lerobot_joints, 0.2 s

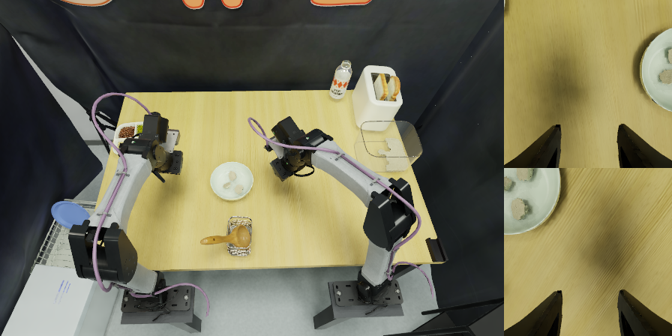R joints 34 106 94 -58 1 0, 354 -73 167, 29 18 -94, 56 -83 1, 38. L joints -7 87 79 -57 0 0, 357 272 206, 42 -5 -90, -12 -99 0, 38. Camera -161 42 1002, 53 -2 -85, -3 -100 1
{"right_j1.pos": 34.5, "right_j2.pos": 106.3, "right_j3.pos": 94.1, "right_j4.pos": -57.9, "right_j5.pos": 0.7, "right_j6.pos": 0.4, "right_grip.pos": 43, "left_j1.pos": -6.9, "left_j2.pos": 86.9, "left_j3.pos": 79.1, "left_j4.pos": -57.0, "left_j5.pos": -0.2, "left_j6.pos": -0.1, "left_grip.pos": 42}

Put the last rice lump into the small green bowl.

{"done": true}
